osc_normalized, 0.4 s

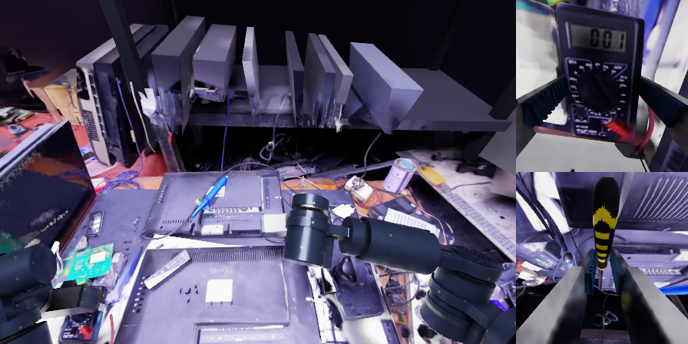R 546 -79 110, 41 3 -91, -5 100 0, 16. L 366 450 42, 21 3 -98, 15 -99 0, 73. Base. Camera 151 -1 719, 73 1 -68, 0 -100 -1

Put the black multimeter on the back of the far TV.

[0.000, 0.000, 0.000, 0.000, 0.000, 0.000, 0.96, -0.008, -0.003, 0.127, -0.001, 0.009, 0.000, -0.37, 0.000, 0.000, 0.000]
